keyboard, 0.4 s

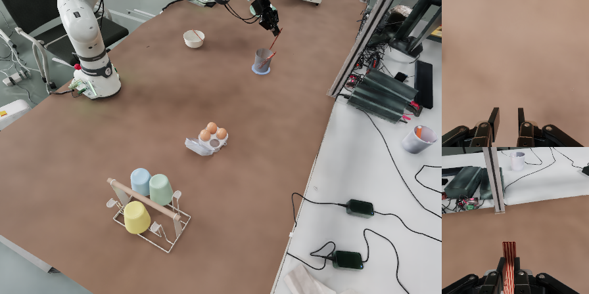R 300 645 1120, 61 66 -44, -59 0 -81, 15. L 256 730 1472, -1 100 7, 7 7 -100, 27. Camera 871, 5 82 58, 100 -6 0

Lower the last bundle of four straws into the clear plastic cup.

R> a9 f38 w5 x1 L> x1
